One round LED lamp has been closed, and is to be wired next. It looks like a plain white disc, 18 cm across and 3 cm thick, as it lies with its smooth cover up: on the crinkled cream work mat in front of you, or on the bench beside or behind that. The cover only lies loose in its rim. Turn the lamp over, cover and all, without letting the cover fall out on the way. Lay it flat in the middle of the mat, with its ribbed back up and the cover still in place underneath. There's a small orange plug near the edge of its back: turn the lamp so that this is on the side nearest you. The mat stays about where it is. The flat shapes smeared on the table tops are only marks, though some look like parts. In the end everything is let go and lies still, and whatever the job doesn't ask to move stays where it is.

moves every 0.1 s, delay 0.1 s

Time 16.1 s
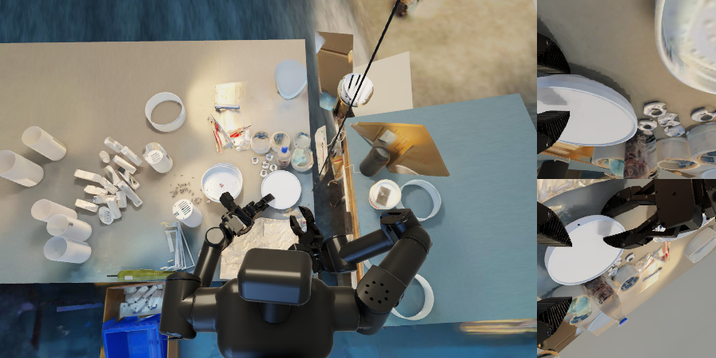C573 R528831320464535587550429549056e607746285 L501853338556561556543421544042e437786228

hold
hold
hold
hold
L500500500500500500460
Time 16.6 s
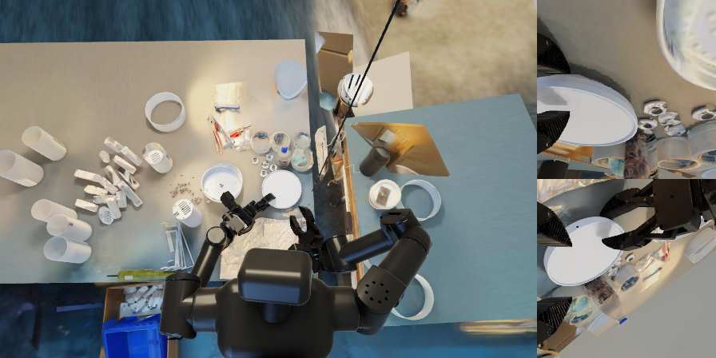C573 R528831320464535587550429549056e607746285 L501854338556562555544421544042e434786230

L500500500500500500460
L500500500500500500469
L499501499500500500472
L499501499500500500472
L499501500500500500472
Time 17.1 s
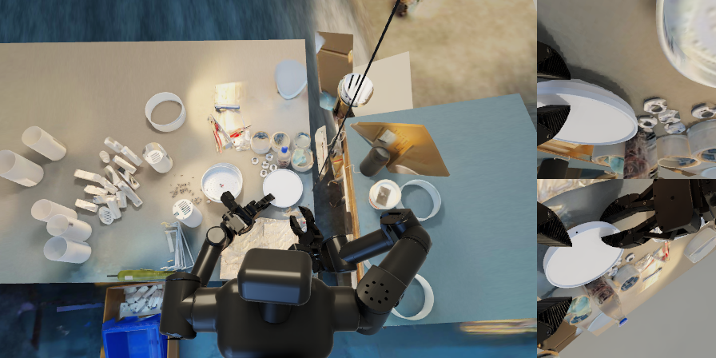C573 R528831320464535587550429549056e607746285 L502853338556561555543421543028e434786230

L498489499499500501490
L497478497498500502490
L499467499497500503490
L501464501496500505474e492499503
L506461507494500507475e496500515
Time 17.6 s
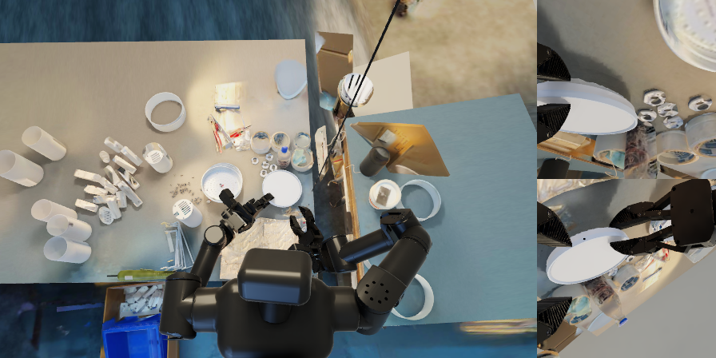C573 R528831320464535587550429549056e607746285 L500843337552568551548427549024e435786231

L509462510493501509477
L514464513493500509477
L515469514492500509478
L512480510496501504490e503498527
L506489508e492497513
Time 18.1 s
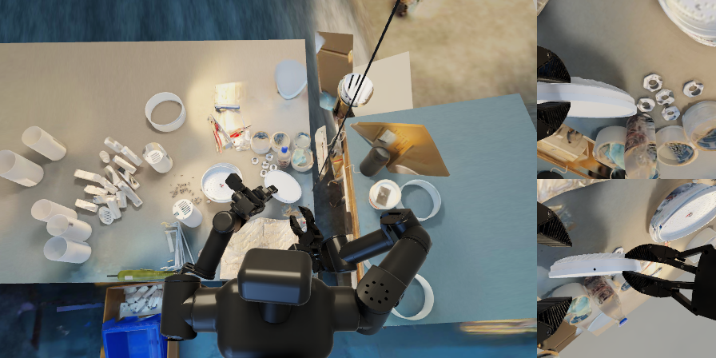C573 R528831320464535587550429549056e607746285 L505829341541582540558443558021e438786240

L499499502
L502498501
L502497501
L502497501
L502497501
L502497501
L502497501
L501498501
hold
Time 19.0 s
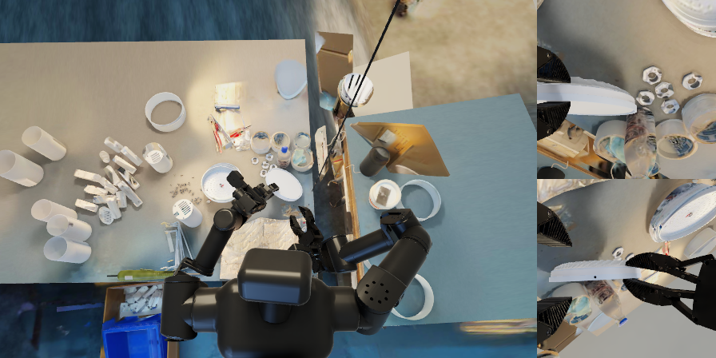C573 R528831320464535587550429549056e606747285 L505829341540582540559443558021e437786243

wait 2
R494504511502502497500
R488508523504503495500
R485508529504502497500e486516500
R489508527503501498500e493513495
R496507519
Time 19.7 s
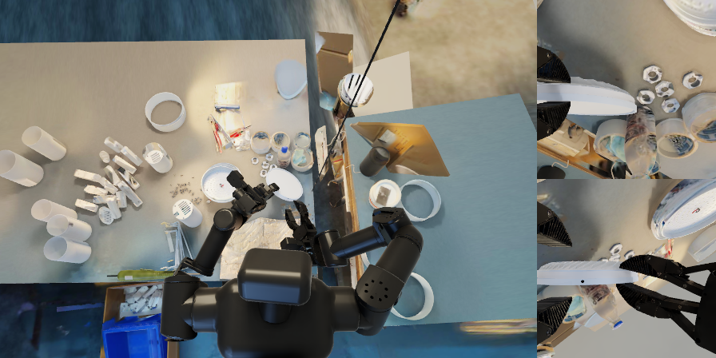C573 R523835330468533589548424545056e601751286 L505829341541582540558443558021e437786243

R496505515
R495505514
R496504514
R497503511e500506495
R499502507e502506493
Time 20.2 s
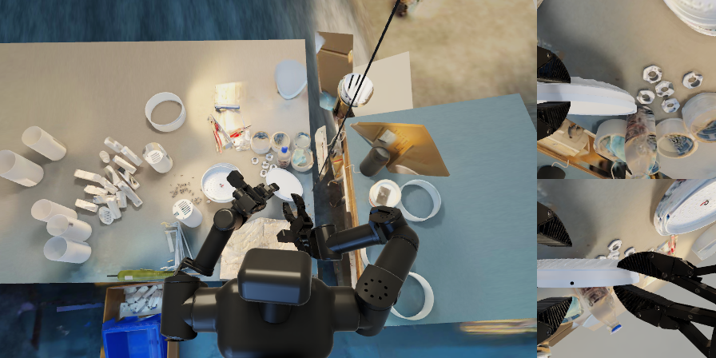C573 R520837336468532589547424545056e599753286 L505829341541582540558443558021e437786243

R501502506500501500492
R500503507500501500492
R499503508500501500494
R497503507
R498502507
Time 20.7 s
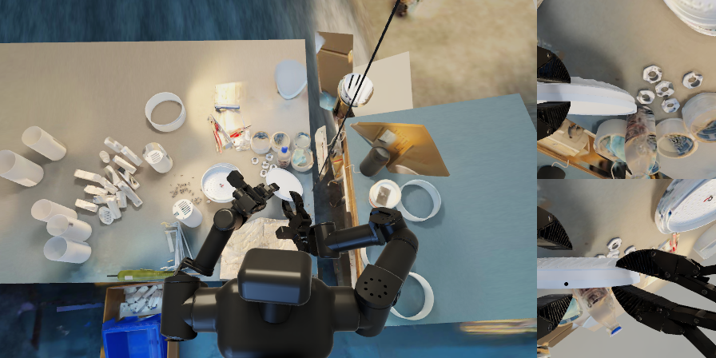C573 R520838339469533589548424544049e599754285 L505829341541582540558443558021e437786243

R499501504500500500460
R500500502500500500460
R500500501500500500461
R501500501501500500470
R501500501501500500470
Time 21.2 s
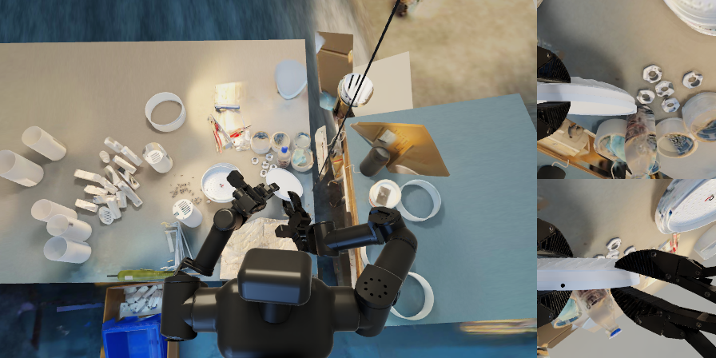C573 R519838340469532589548424544031e598755285 L505829341541582540558443558021e437786243

R501500501500500500470
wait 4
L500500500500500500524
L500500500500500500524
L500501500500500500520
R499498501 L500501500500500500508
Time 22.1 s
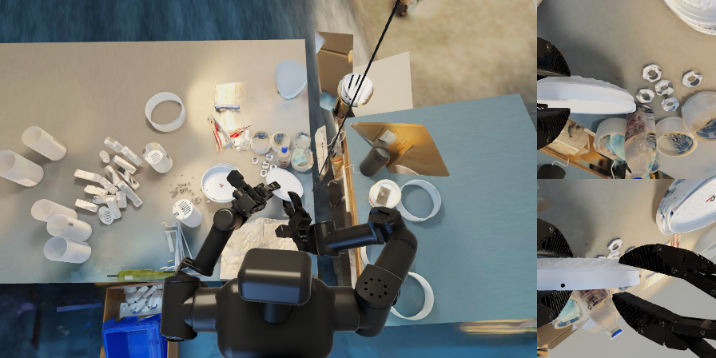C573 R520839340469533589548424545031e598755285 L505829342541582540558443558041e436786243

R499498501
R499499501
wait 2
L493487493
L487472486
R497484496495500500490 L476463480
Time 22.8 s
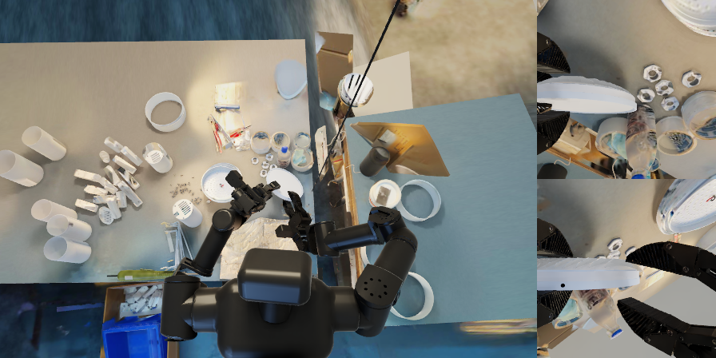C573 R520839340469533589548424545031e600752286 L503823339541582540559443557043e432785240

R494469491488499500490 L469461477e461492485
R487460485481497502490 L462465476502501498500e451487482
R484460480476496502490 L460468475504503498500
R482463477475496502490e516467504 L456473474503503498500
R481466478475497502490e509473505 L454474476503503497500
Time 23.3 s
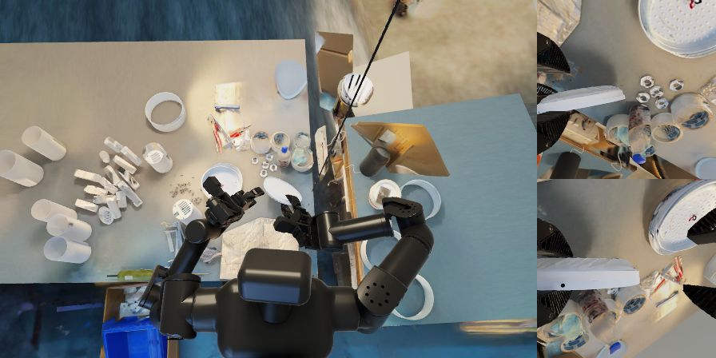C573 R516826329466565568544447572031e606739289 L485805326546579541558438553043e414778230

R481473477475497503490 L450478477504503497500
R481478478476497504490 L449481476504503497500e455459460
R484483479475497503490 L467491485e473473476
R485486480474497501490 L487500494
R484488481475497500490 L500501498
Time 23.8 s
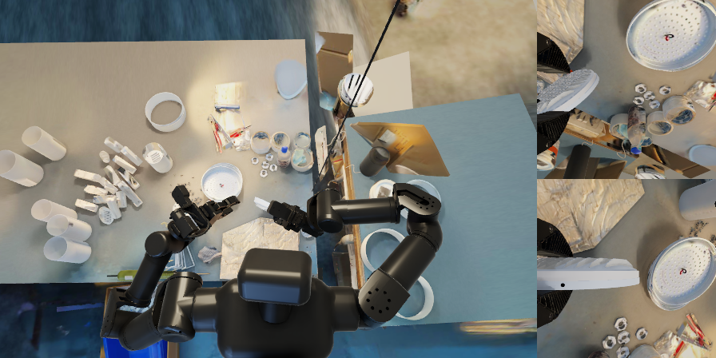C573 R508818313462589526541491591031e606728294 L467797318551575543557433548043e398766217

R483490478475497500490e480495515
R484497475474497502490e481504512
R483502475474497504490
R486509475473497502490
R487511477472497500490
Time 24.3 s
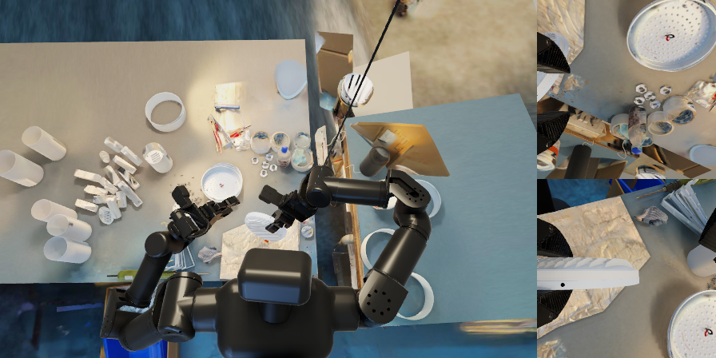C573 R499817300459589479534536587031e594728301 L468797318551575543557433548043e398766217

R488516477472498498490
R488520476472498497490
R489524476473497498490
R490527477474497499490e451531500
R495518486484499499490e471522497
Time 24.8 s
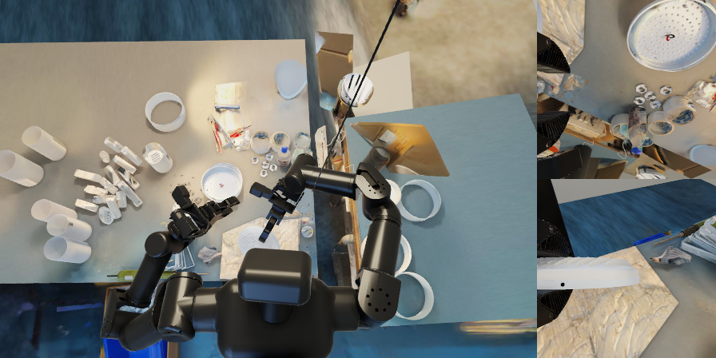C573 R494827289465569437530572562031e576735306 L468797318551575543557433548043e398766217

R497506493494501500490
R499498499
R499498498
R499498497
R499498497
R499498498
R499498498
R499497498
R499498498
R499498497
R499498497
R501502498
R504506498497501500490
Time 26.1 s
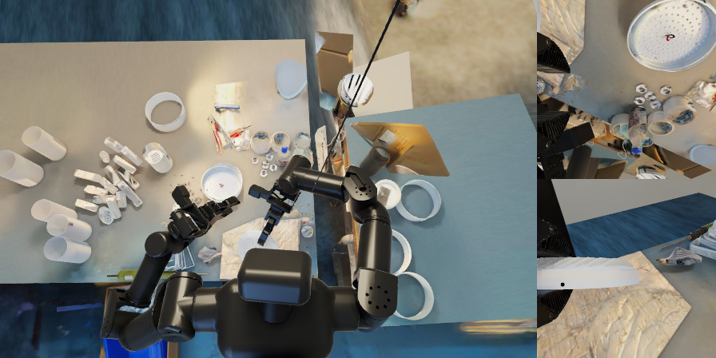C573 R493829287464567434531575559031e570739305 L468797317551575543557433548043e398766217

R505511500497501500514
R504513502498500500513
R503516503499500500521
R504520504499500500515
R504521503499500500516
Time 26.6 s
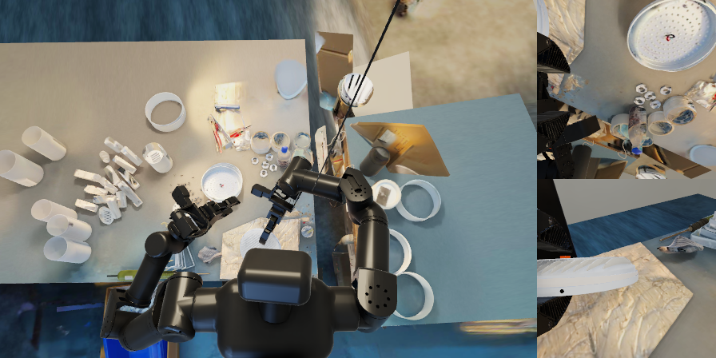C573 R495837290464565434531576558050e568742304 L468797317551575543557433548043e398766217

R503518501499500500511e493514494
R503515500498501500507e495514494
R500509498
R499507498499500500511
R499507497499500500511
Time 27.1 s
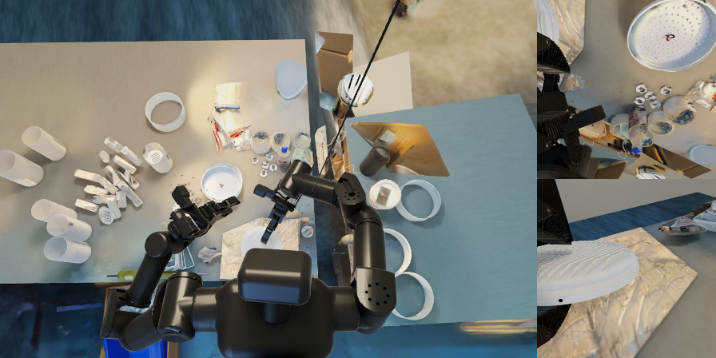C573 R497844292464565434531576557063e565747302 L468797317551575543557433548043e398766217

R499507497499500500508
R501507497
R500507497
R500507497
R500504497
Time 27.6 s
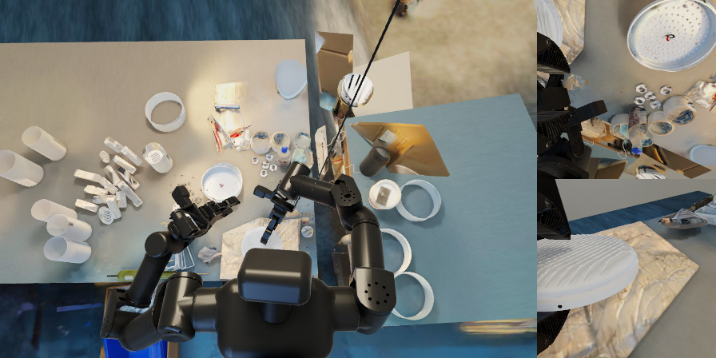C573 R497848292464566434531575558071e563748301 L468798317551575543557433548043e398766217

R500501497e501505497
R500499497e502505497
R498498497
R499498497
R499499497
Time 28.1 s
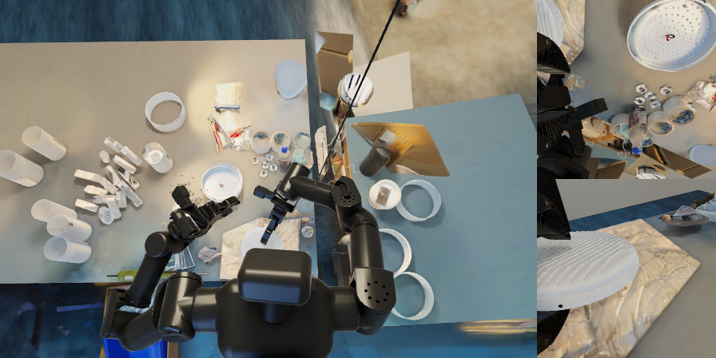C573 R497848292464566434531575558071e563750300 L468798317551575543557433548043e398766217

R499499497
R500499497
R500499497
R499499498
R499498497
R500498497
R500499497
R500499498
R500499498
R500499498
R500499498
R500499498
R500499498
hold
